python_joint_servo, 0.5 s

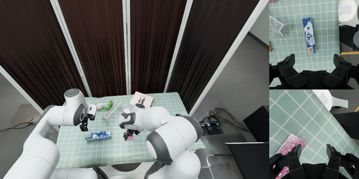R joints 11 6 16 -148 31 140 88, 324 -18 77, -30 25 -92, -68 62 39, 56. L joints -1 -41 0 -154 1 113 45, 325 250 302, 0 1 -100, -100 1 0, 85. Camera -88 -53 1136, 65 -1 -76, 0 -100 1
right.servo_j([0.199, 0.104, 0.284, -2.587, 0.549, 2.449, 1.541])
right.gripper.move(0.056)
left.servo_j([-0.010, -0.724, -0.002, -2.695, 0.010, 1.967, 0.778])
left.gripper.move(0.085)

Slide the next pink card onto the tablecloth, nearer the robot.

right.servo_j([0.216, 0.155, 0.300, -2.564, 0.584, 2.504, 1.556])
